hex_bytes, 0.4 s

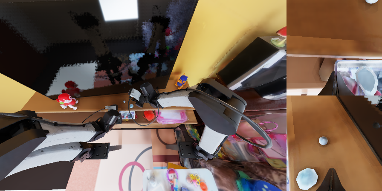R -82 531 287, -76 60 26, 25 -10 96, 0. L -190 600 194, 12 76 63, 98 -18 4, 2. Camera 576, -1 85 52, 100 1 0

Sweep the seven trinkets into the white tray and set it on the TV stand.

8037E68008007FC80AFFF8077EC8058087EF7EDFFF
